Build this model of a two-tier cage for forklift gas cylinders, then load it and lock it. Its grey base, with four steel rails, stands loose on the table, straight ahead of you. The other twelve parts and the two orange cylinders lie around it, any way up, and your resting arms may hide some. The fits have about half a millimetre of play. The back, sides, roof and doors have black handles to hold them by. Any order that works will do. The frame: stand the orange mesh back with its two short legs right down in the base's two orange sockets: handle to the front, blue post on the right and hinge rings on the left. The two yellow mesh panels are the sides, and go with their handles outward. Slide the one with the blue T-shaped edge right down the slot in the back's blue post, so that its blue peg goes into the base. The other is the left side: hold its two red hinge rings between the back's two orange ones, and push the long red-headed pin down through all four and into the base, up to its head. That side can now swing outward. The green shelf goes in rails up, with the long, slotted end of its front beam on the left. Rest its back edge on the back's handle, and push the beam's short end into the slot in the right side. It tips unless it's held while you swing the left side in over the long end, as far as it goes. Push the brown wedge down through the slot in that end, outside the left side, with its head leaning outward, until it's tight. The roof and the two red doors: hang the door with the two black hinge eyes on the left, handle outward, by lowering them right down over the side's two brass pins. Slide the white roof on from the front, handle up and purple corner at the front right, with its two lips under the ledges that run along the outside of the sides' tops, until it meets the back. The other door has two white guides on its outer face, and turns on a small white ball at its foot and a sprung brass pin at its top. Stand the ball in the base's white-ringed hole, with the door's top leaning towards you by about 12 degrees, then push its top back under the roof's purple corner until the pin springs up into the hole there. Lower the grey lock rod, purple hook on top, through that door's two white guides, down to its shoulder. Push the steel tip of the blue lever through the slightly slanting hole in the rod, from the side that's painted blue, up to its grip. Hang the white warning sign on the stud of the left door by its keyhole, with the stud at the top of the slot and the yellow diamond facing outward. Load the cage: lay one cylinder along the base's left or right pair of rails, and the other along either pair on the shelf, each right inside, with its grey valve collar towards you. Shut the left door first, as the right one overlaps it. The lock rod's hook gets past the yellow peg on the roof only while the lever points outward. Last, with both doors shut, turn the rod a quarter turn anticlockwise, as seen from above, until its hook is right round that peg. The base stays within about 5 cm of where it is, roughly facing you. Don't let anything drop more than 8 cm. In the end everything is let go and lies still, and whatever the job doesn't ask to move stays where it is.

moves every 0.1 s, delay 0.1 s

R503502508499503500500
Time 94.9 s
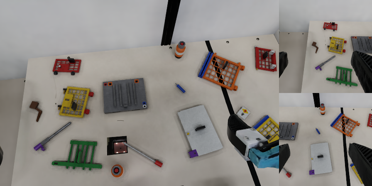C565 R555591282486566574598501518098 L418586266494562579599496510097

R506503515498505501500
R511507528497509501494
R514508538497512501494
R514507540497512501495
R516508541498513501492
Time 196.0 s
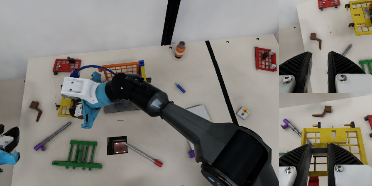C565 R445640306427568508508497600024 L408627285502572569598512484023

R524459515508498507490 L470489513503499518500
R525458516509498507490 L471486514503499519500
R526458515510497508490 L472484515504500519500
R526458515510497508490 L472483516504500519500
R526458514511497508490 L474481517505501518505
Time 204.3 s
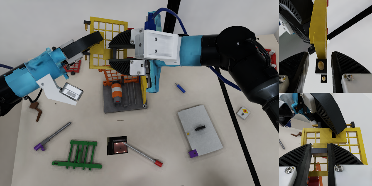C565 R479591318408534521503453588024 L473586327579501562464581545033

L497501506
L497502506
L497501506
L497501505
L498501503
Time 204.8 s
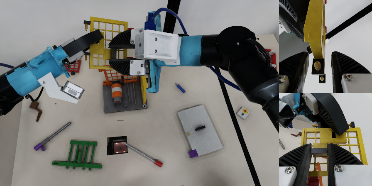C565 R479591318408534521503453588024 L473586329578501563463581545033

hold
hold
hold
hold
L500500500500500500467
L500500499500500500467
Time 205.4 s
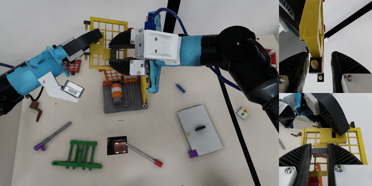C565 R479591318408534521503453588024 L473586329577501564463581545026

L500500499500500500481
L500500500500500500492
L500500500500500500492
L500500499500500500492
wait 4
R500500500500500500518
R500500500500500500518
R500500500500500500515
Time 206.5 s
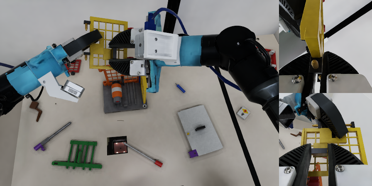C565 R479591318408534521503453588031 L473586329577500564462581545008

hold
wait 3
R504499499
R508498498
R512497497
R513496495
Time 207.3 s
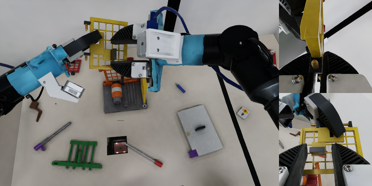C565 R481590319409534522504453588039 L473587329577501564462581544008

R511498494
R510500494
R508501494
R508501495
R508501495
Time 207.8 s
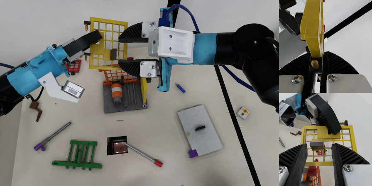C565 R485588318409534522504452588039 L473587329577501564462581544008

R507501495
R505502496
R502503496
R501503497
R501503497
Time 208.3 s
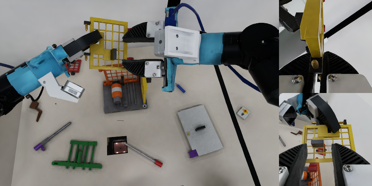C565 R487587317408534522504452588039 L473587329577501564462581544008

R500503497
R500503497
R500503498
R500502498
hold
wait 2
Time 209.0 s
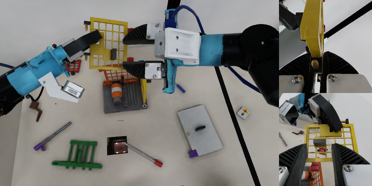C565 R488588316408534521503453588039 L473587329577501564462581544008

hold
L499502500497500498492
L498504499495499497492
L496509499490498494492
L495514499486496491492
L493517499482495488492
L492518498480494487492
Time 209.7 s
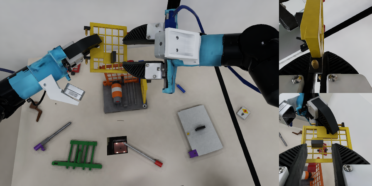C565 R488588316408534521503453588039 L471591328575504566469590530008

L492519497480494487492
L492519497480494486492
L493520496480494486492
L493521496480493486492
L492521495481493486492
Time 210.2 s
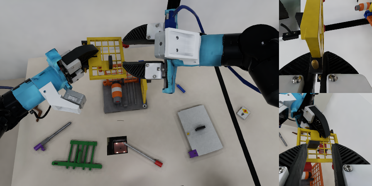C565 R488588316408534521503453588039 L468600327570509571484599503008

L492521495481493486492
L492522494481493486492
L492522493481492486492
L492523492481492486492
L492523491481492486492
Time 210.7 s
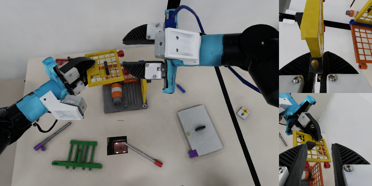C565 R488588316408534521503453588039 L465609324564517575504597475008

L492523491481492486492
L492524490481492486492
L492524489481491486492
L492524488482491486492
L492524487482490486492
